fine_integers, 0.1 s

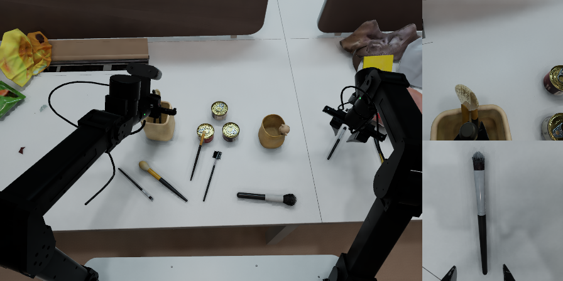R 398 -379 59, -1 1 -100, -57 -82 0, 32. L 465 153 167, 73 -25 -63, -29 -96 4, 6. Camera -10 7 849, 45 0 -89, -1 -100 0
39816,-37876,5942,-29895,9452,198,3204,46511,15329,16667,26750,-3677,12526,643

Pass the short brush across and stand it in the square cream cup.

39833,-37910,5942,-29912,9448,172,3337,46806,15195,15196,26709,-3482,12107,250
